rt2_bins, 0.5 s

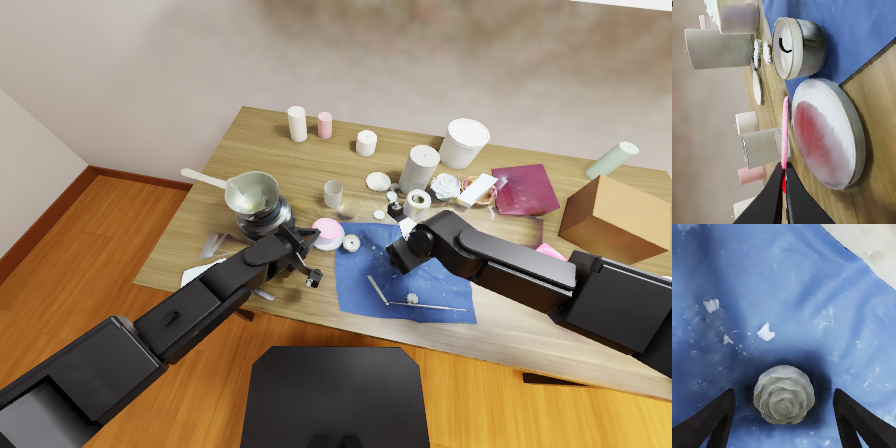R 458 -149 22, 14 9 -99, 53 -85 0, 66. L 502 65 49, 65 -66 -37, -26 27 -93, 2. Base. Camera 216 27 579, 51 -2 -86, 1 -100 2

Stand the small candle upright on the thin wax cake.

0 129 128 126 128 127 127 93 126 128 123 128 129 128 255 128 128 128
